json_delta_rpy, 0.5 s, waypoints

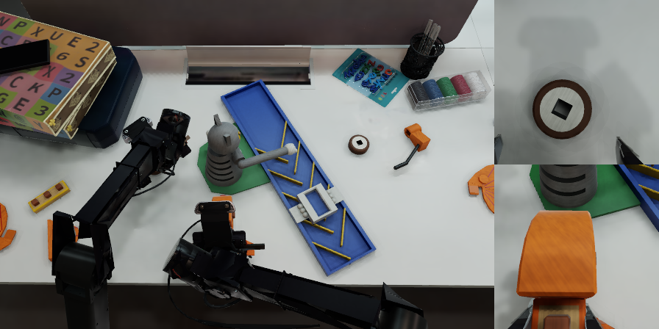R 282 71 112, 71 3 -70, 4 -100 0, 31. L 479 240 58, 37 33 -87, 67 -74 1, 73. Camera 5 1 938, 47 2 -88, 0 -100 -2

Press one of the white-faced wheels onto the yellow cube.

{"right": {"position": {"x": 0.6, "y": 1.7, "z": -2.0}, "rotation": {"roll": 0.2, "pitch": -0.3, "yaw": 0.2}, "grip": 0.00}, "left": {"position": {"x": 8.3, "y": 9.4, "z": -23.7}, "rotation": {"roll": 0.0, "pitch": 0.0, "yaw": 4.0}, "grip": 0.85}}
